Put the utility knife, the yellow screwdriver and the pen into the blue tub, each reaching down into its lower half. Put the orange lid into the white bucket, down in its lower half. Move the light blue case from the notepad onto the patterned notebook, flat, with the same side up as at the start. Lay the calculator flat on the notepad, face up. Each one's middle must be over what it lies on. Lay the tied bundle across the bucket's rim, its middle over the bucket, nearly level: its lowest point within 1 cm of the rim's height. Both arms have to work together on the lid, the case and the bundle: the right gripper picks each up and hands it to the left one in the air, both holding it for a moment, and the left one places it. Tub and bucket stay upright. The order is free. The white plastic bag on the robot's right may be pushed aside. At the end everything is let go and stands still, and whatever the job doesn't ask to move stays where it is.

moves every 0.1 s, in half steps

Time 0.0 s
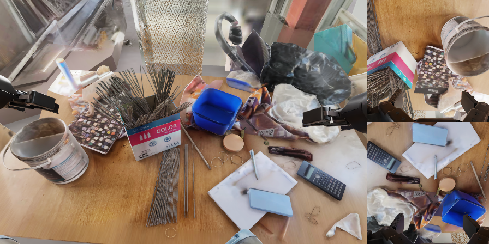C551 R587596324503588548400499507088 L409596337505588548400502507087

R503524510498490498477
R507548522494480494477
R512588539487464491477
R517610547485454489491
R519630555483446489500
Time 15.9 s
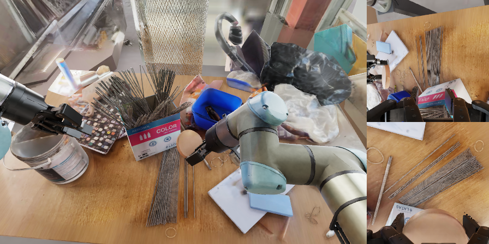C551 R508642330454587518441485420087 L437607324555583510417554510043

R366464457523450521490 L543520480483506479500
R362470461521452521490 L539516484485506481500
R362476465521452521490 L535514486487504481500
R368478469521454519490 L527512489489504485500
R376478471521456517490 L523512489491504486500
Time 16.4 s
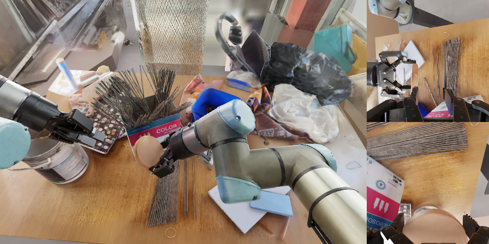C551 R477635322435575511478494403087 L446610321567574499426567507043

R403482475515466513490 L520510491491504490500
R425486482511474509490 L518508491493502490500
R464492492506486506490 L510504495496502494500
R484496497504494502490 L504502498
hold
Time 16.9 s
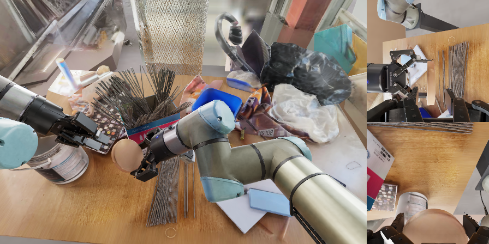C551 R465633319429571505493500400087 L448612319571571495430571505043

hold
hold
hold
L514514499
L526526499
L532532498
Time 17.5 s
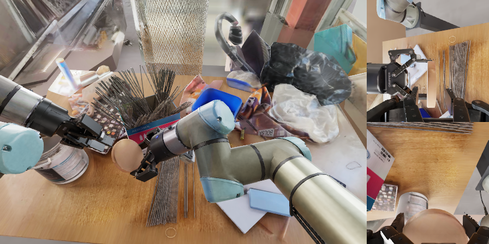C551 R465633319430571506492500400087 L451614320571571495430571505043

L526526499
L520520497
L516518497
L512514497
L512514499
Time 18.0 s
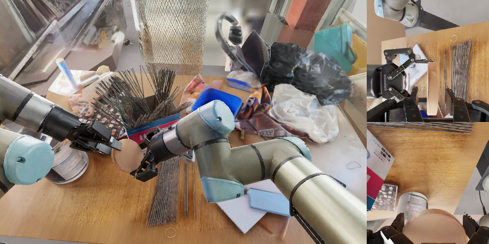C551 R465633319429571506492500400087 L455618319571571495430571505043

L510512499
L510510499
L508508498
L508508498
L504506500500500500460
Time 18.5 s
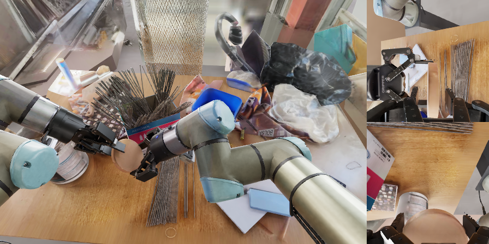C551 R465633319429571506492500400087 L457620319571571495430571505043

L502504500500500500460
L500502500500500500460
L500502500500500502472
L500502500500500500484
L500502500500500500484
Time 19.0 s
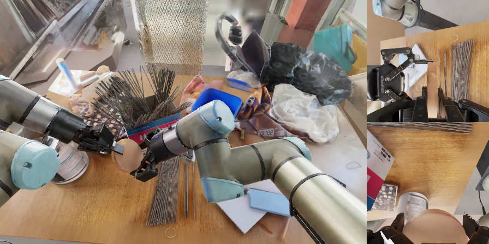C551 R465633319430571506492500400087 L457620319571571495429571505016

L500500500500500500484
hold
hold
hold
R500500500500500500514
